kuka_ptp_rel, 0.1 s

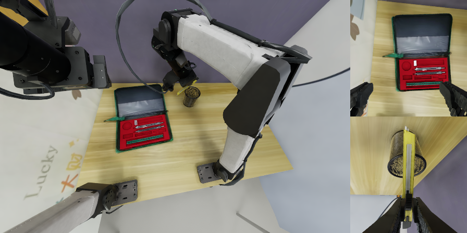R joints 26 117 113 -87 33 -76, 385 -144 196, 23 -50 -84, 96 25 12, 7. L joints -15 78 98 -84 -7 -14, 276 178 317, 46 1 -89, 0 -100 0, 81. Camera 53 13 518, 44 -17 -88, -18 -98 9

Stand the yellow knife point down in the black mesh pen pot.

R: PTP_REL {A1 -0.67, A2 0.08, A3 -0.53, A4 0.64, A5 1.69, A6 -1.23}
R: GRIP(1.7)
